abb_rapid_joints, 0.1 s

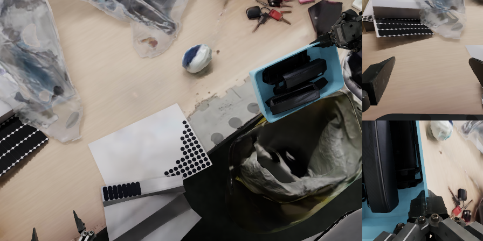R joints 61 -25 -84 101 10 11 -68, 390 -510 205, 51 30 -81, 86 -13 49, 4. L joints 100 -72 -30 -128 -11 12 1, 410 203 108, 94 -17 -30, -18 -98 -1, 88. Camera 133 59 961, 33 -24 -91, -58 -81 0
T_ROB_R: MoveAbsJ [60.6,-24.6,-84.3,100.5,9.7,10.8,-68.0], vmax, fine, tool0;
T_ROB_R: g_MoveTo 4.5;
T_ROB_L: MoveAbsJ [100.1,-71.7,-29.6,-127.9,-11.4,12.0,0.5], vmax, fine, tool0;
T_ROB_L: g_MoveTo 88.2;

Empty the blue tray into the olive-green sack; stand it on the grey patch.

T_ROB_R: MoveAbsJ [60.2,-34.8,-82.8,106.8,5.1,16.9,-61.3], vmax, fine, tool0;
T_ROB_R: g_MoveTo 0.0;
